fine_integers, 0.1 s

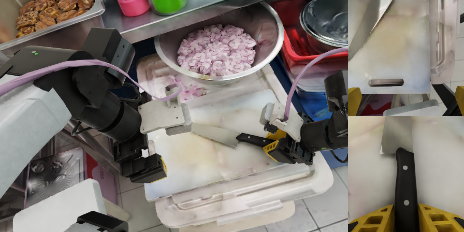R 331 9 29, -4 70 -71, 100 4 -2, 23. L 195 204 154, 19 -28 -94, -82 -57 0, 94. Camera 51 26 561, 43 35 -83, 41 -90 -17
33117,948,2858,-17263,-17851,-6887,2334,19515,20381,15394,26113,-13667,4450,9376

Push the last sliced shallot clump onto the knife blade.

33242,858,2828,-17386,-17820,-6909,4052,19506,20396,15404,26114,-13677,4460,9440
